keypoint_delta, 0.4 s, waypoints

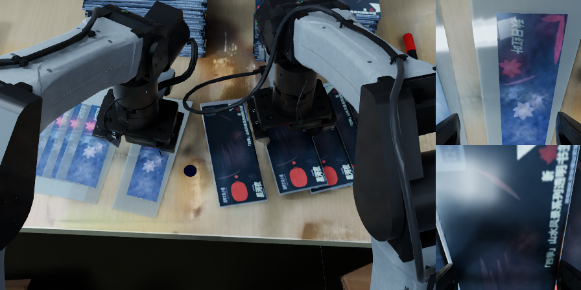R 145 673 372, 11 99 -4, 98 -10 17, 75. L -86 671 346, -4 100 -2, 98 4 -19, 71. Camera 714, 4 89 46, 100 -5 0

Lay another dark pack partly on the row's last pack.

R515504501512501511501496513 L510517500508497502508503498
